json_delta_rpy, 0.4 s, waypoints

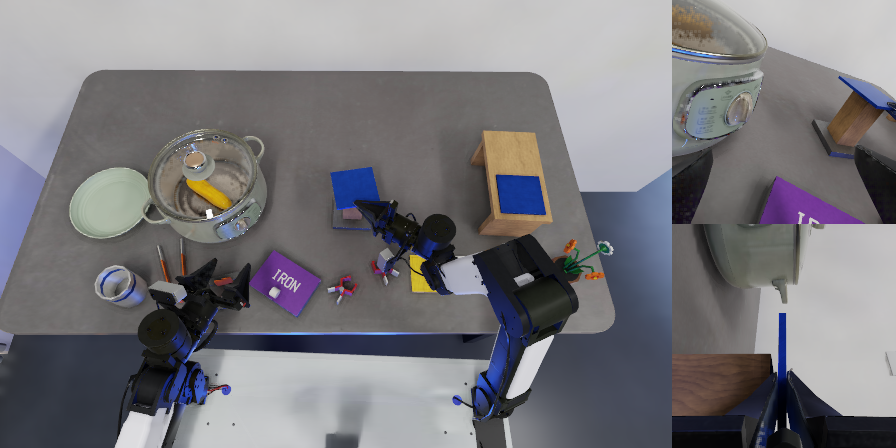R 377 -27 121, 54 84 -4, 5 1 100, 5. L 224 229 131, 92 -34 -21, -23 -87 43, 88. Camera -2 10 855, 41 1 -91, 4 -100 0

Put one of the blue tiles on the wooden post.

{"right": {"position": {"x": -3.0, "y": 1.5, "z": 10.8}, "rotation": {"roll": 0.3, "pitch": -2.6, "yaw": 1.1}, "grip": 0.00}}
